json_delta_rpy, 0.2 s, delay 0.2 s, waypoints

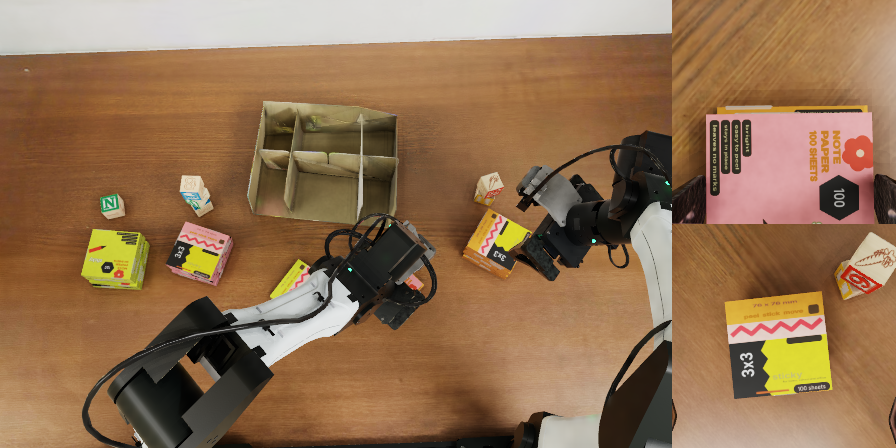R 315 -276 131, 28 34 -90, 75 -66 -2, 100. L 270 -66 28, 29 -33 -90, -74 -67 0, 83. Camera 32 33 899, 37 -2 -93, -3 -100 1

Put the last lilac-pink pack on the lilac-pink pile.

{"right": {"position": {"x": -0.4, "y": 0.7, "z": -0.5}, "rotation": {"roll": -0.1, "pitch": -0.4, "yaw": 0.2}}, "left": {"position": {"x": 9.0, "y": 6.5, "z": 51.4}, "rotation": {"roll": -0.1, "pitch": -0.1, "yaw": 0.2}, "grip": 0.67}}
